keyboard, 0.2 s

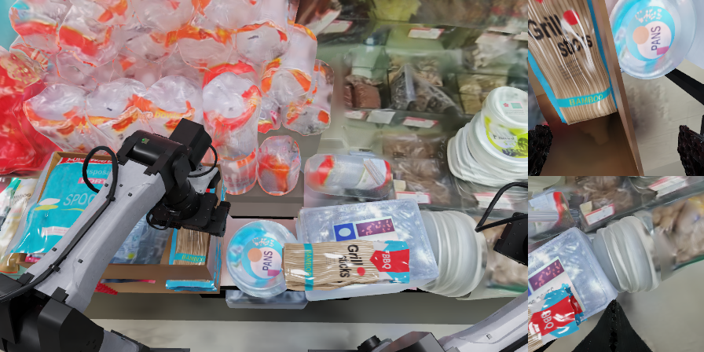R 418 574 202, 11 87 48, 90 12 -42, 0. L -116 676 256, 17 98 -7, 96 -18 -23, 93. Camera 1587, 1 88 48, 100 -1 0

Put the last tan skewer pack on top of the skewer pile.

L> a26 f8 w5 q7 l2
